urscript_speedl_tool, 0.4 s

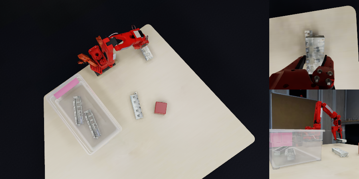R 37 1385 459, 3 100 1, 88 -3 47, 34. Camera 1436, 0 98 18, 100 0 0

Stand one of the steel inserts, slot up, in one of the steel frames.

speedl(in_tool([-0.101, 0.023, -0.022, -0.09, -0.02, 0.41]), a=5)
rq_move(226)
